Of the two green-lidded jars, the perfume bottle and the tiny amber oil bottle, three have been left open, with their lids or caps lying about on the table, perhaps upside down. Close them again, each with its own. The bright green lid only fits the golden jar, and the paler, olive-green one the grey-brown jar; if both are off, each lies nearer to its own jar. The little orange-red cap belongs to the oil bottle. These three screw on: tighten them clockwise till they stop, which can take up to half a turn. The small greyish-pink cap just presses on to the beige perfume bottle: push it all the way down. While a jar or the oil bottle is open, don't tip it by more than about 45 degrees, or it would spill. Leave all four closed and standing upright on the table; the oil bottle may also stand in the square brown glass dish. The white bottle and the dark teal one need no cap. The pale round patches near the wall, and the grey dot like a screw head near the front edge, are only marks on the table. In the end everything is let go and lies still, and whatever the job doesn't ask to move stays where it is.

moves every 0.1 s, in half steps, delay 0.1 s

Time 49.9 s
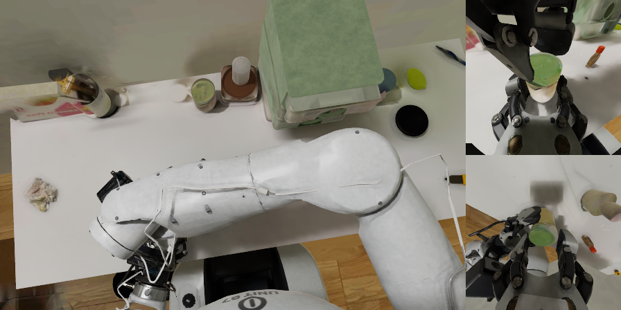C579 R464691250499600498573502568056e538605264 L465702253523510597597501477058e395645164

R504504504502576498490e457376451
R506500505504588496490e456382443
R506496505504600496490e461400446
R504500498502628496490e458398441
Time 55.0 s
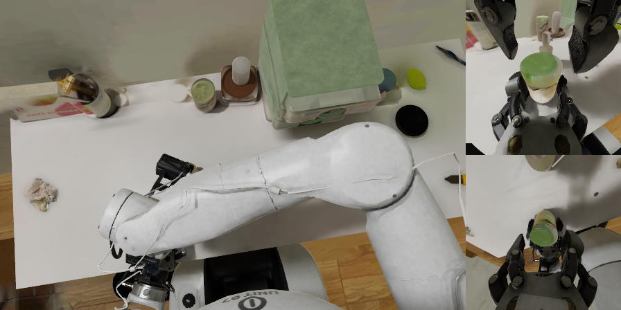C579 R465690251496600506595505470075e541606266 L465702253524511596597501475058e394644165

R503502494501426494500
R513500511509414491500e443348432
R522500518511400487500e458390443
R528500521512390485500e465418450
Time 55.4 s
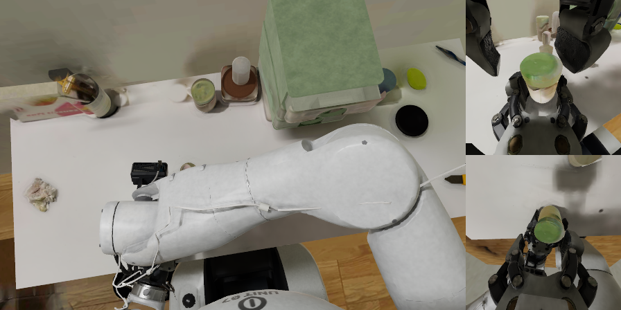C579 R462690247492600502599508508076e536594262 L465702253524511596597501476058e394644165

R528500519512386483500e469434453
R528500517504414480500e472458461 L504500498
R529500515498448478500e475480471 L504500498
R523502514498480484460
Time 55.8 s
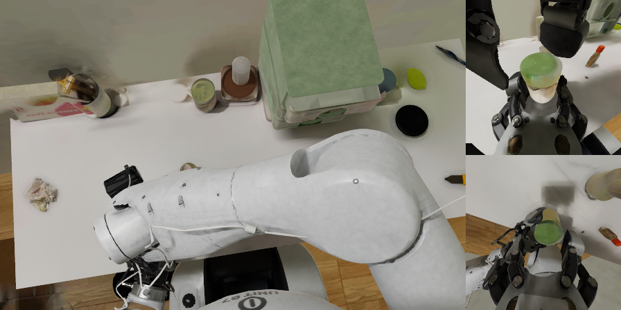C579 R463690248495600500583504556077e532585256 L465702253525511596597501475058e394644165

R505502511500498496460
R504502504502500498460
R504502502502502498460
R504504502502502498460
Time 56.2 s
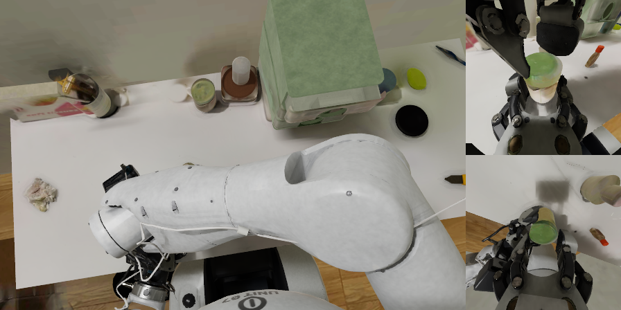C579 R464690250499600499580501560054e530584255 L465702253525511596597501475058e394645165

R504504502500500498460
R504502502
R504502502
R504502502
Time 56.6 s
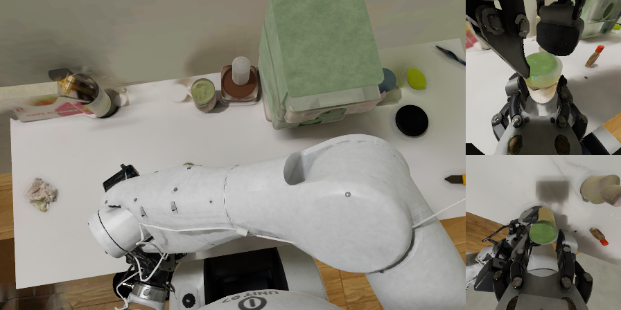C579 R464690249500600499580501560054e530585255 L465702253525511596597501475058e394645165

R502502502
R502502502
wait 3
R504502502502526500490
R504502502502550500490
R500500500500500500490
R500500500500500500490
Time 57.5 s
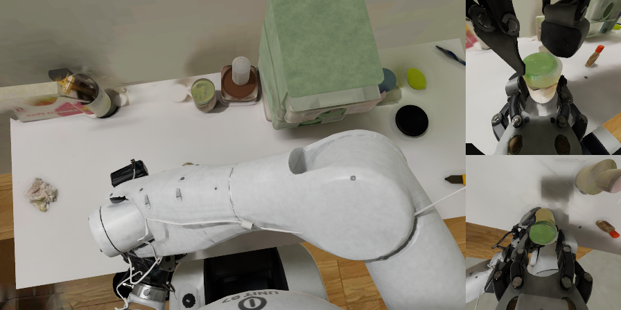C579 R464690250499600501588500547053e532587257 L465702253525511596597501475058e394645165

R502498500502514498490
R500498500500508500490
hold
R500500500498524502490
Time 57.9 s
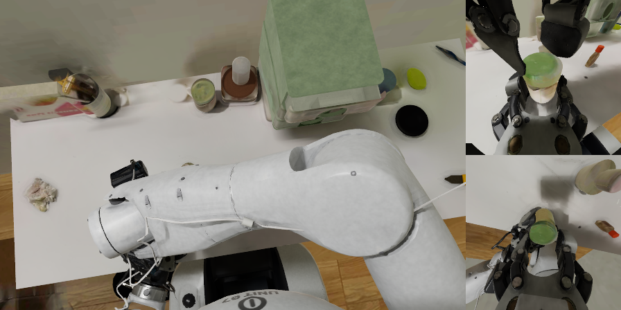C579 R464690250500600502589499545053e532588257 L465702253525511596597501475058e394645165

R500502500498546502490
R500500500500500500490
R500500500500500500490
R500498498498514500490
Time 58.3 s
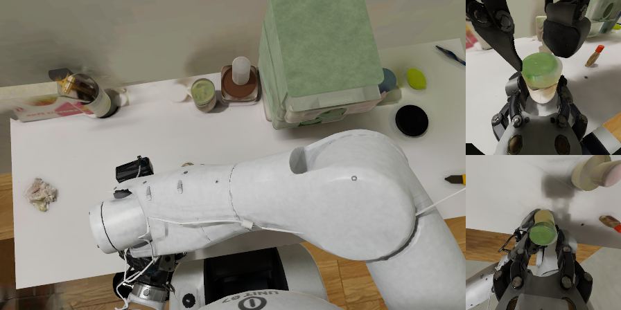C579 R464690251499600502594500533053e532587257 L465702253525511596597501475058e394645165

R500498498498506500490
hold
R500500498500516502490
R498500498498532502490
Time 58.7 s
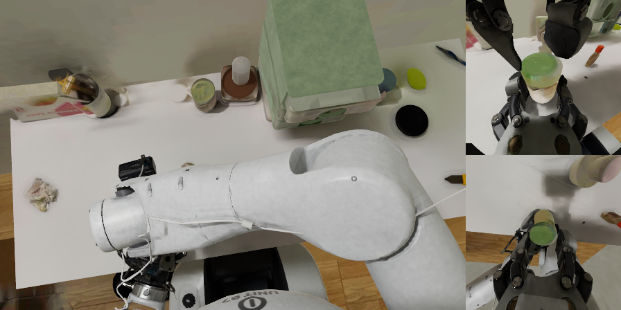C579 R464690251499600502596500527054e532586256 L465702253525511596597501475058e394645165

R498500498498522500490e493484487
R499500494498506500490e491486487
R499500494
R499500494
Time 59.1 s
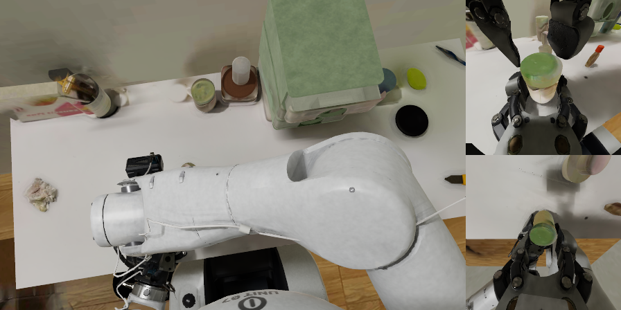C579 R464690251500600502599500515053e531584255 L465702253525511596597501475058e394645165

R497500494
R497500494
R499500494
R499500494
R499500494498530502490
R499502494498560502490
R500500500500500500490
R500500500500500500490
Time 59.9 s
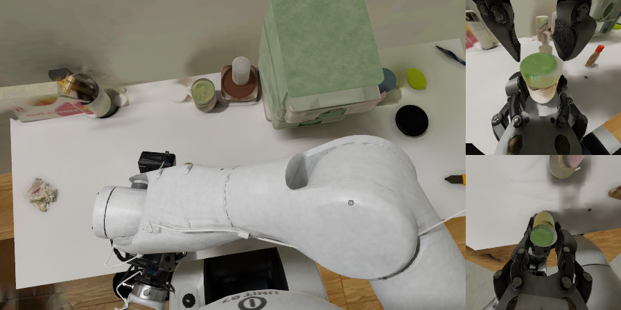C579 R465690252500600503600500495052e530582253 L465702253525511596597501475058e394645165

R498500496498514502460
R500500496498506500460
R500498496498500500460
R498498496
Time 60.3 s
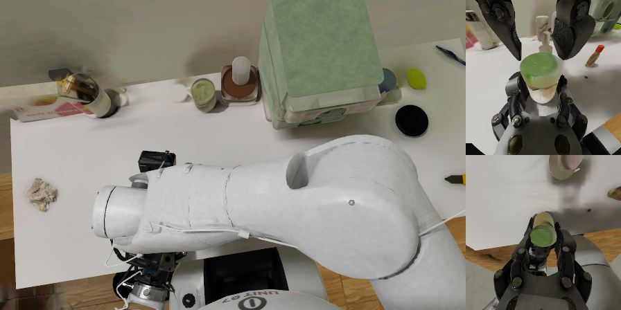C579 R465689252500600503600500492050e530582253 L465702253525511596597501475058e394645165

R498498496498516502490
R498498496500532502490
R498500496500520500460
R497504492500504500463e501510506
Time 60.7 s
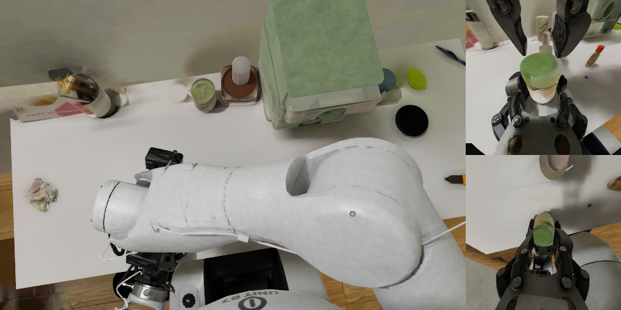C579 R465689253500600503598501479029e530580252 L465702253524511596597501475058e394645165

R501504494498500500482e507512513
R500500500500500500500
hold
hold
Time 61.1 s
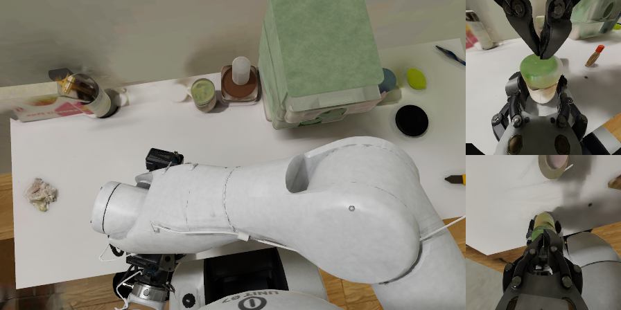C579 R465689253500600503598500479000e530581253 L465702253525511596597501475058e394645165

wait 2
R500498498498500500540
R500496498498500500540
R500498498500500500540
R500500498500500500540e507508511
R498500496498480502530e516524524
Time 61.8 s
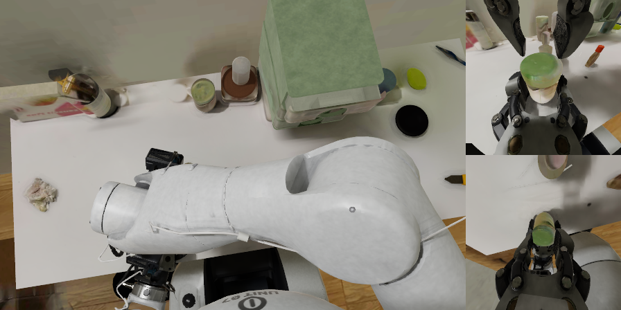C579 R466689253501600504598500479049e530581253 L465702253525511596597501475058e394645165

R495500487496462502517
R494500483494456501505
R494498481494454501500
R495498487496454502500
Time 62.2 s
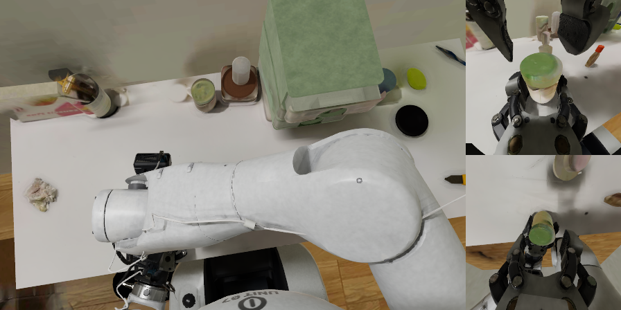C579 R465689251500600502600500506072e532585256 L465702253525511596597501475058e394645165

R499498494498454500500
R497498488496456500500e490486485
R495498487496454502500e484478478
R500504502502474500500
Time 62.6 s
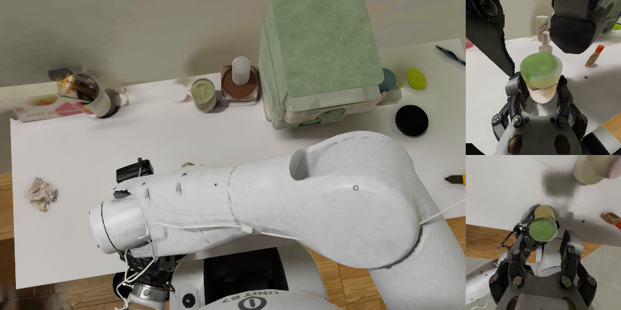C579 R465689248499600499592501540072e531584255 L465702253525511596597501475058e394645165

R501512506
R498516500
R498516498
R496512500
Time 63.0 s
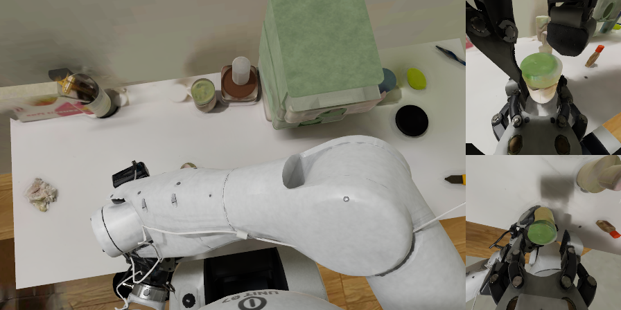C579 R465691249500600500589500546072e530584254 L465702253525511596597501475058e394645165

R498508500
R496504500
hold
hold
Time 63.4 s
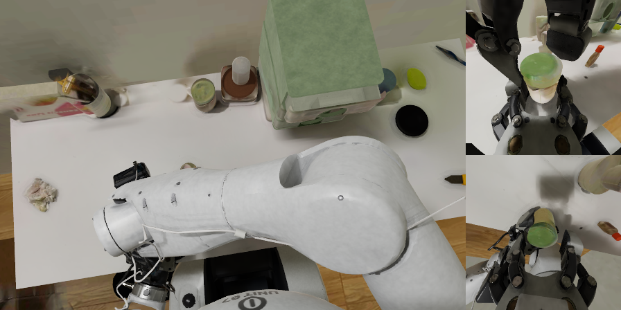C579 R465693249500600500589500546072e529585254 L465702253525511596597501475058e394645165

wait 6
R498500498
R498500498500500500460
R498500500500500500460
R500500500500500500460
